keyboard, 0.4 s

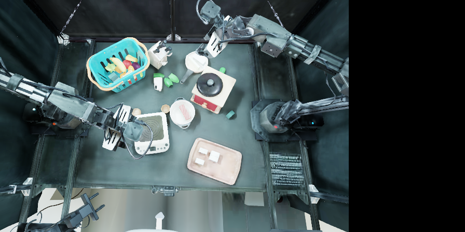R 95 610 450, -53 78 34, -54 0 -84, 62. L -156 688 122, 39 91 -15, 34 1 94, 61. Camera 876, -1 96 27, 100 1 0

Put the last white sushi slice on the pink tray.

esc
